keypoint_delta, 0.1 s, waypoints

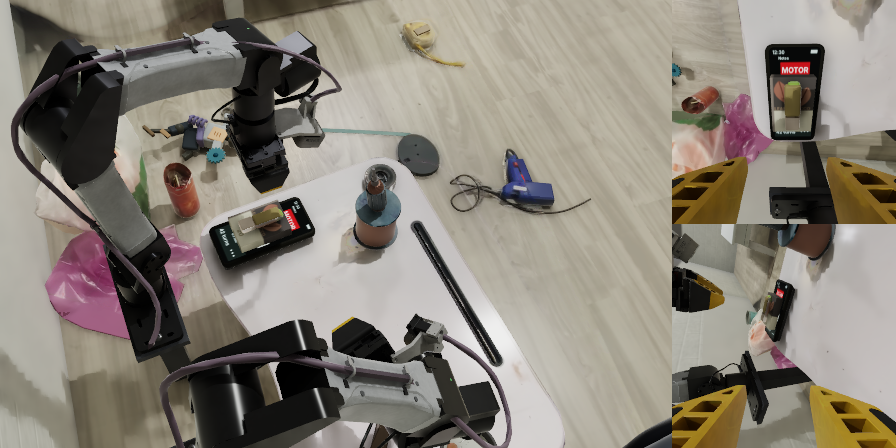R 25 930 396, -37 45 81, 42 86 -28, 43. L -117 917 671, -3 100 -3, 41 -1 -91, 54. Camera 1346, 0 85 53, 100 0 0

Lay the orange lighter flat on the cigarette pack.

done
